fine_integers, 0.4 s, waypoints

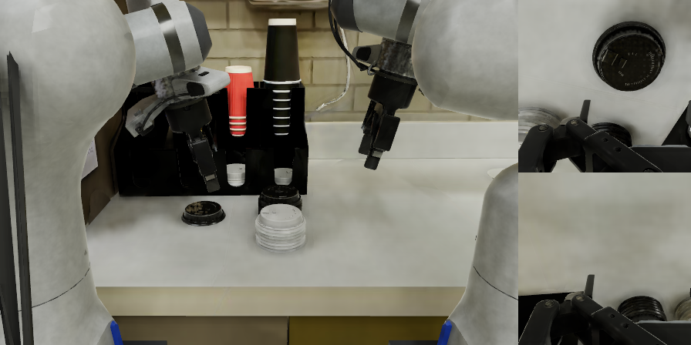R 440 -179 102, 3 25 -97, -100 9 0, 87. L 420 117 69, 8 -23 -97, 97 26 1, 87. Camera -322 14 352, 94 1 -34, 1 -100 -1
43982,-17884,10198,-19859,21749,2455,8711,42033,11655,6882,17842,23267,-2011,8711

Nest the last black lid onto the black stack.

43982,-17884,10198,-19863,21750,2468,8760,41395,13254,1504,17908,23277,-2234,8760
